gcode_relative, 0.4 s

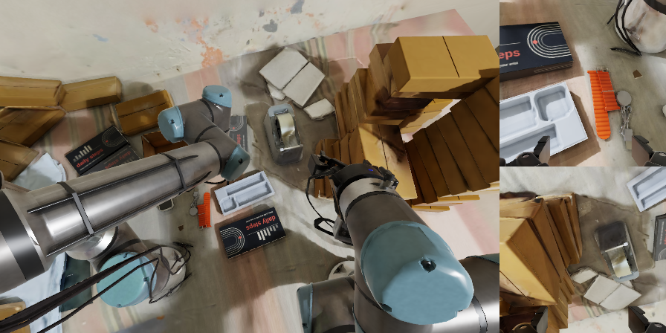R 281 -174 331, 70 -12 -71, 18 98 1, 87. L 292 159 67, -49 13 -86, -7 98 18, 87. Camera 81 2 761, 37 5 -93, 7 -100 -3

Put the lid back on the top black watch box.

T1 G91 G1 X0.0 Y0.0 Z0.0 A0.0 B0.0 C0.0 S87.0
T2 G91 G1 X28.1 Y-28.4 Z18.6 A-5.4 B-2.5 C13.1 S87.6
